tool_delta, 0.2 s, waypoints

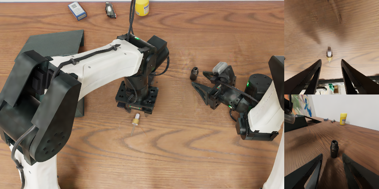R 150 677 379, -67 25 70, 72 1 69, 49. L -44 660 270, -3 99 -15, 97 -1 -25, 48. Camera 711, -5 90 44, 100 5 0

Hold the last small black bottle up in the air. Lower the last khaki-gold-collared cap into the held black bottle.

R492505524498499502501 L489494533503496502501
